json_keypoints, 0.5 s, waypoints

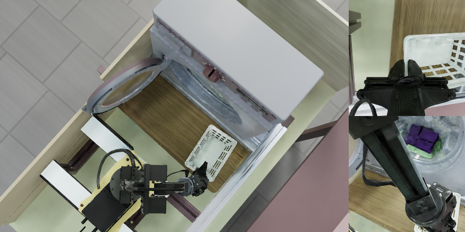R 162 -123 65, 27 4 -96, 95 17 27, 7. Camera 113 -65 1412, 9 8 -99, 69 -72 0
{"arm": {"points": [129.7, -127.9, 180.0, 149.3, -125.3, 60.9, 174.8, -120.7, 68.3]}}

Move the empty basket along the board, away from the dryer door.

{"arm": {"points": [131.8, -132.5, 172.6, 154.0, -130.4, 54.3, 173.1, -127.3, 59.6]}}
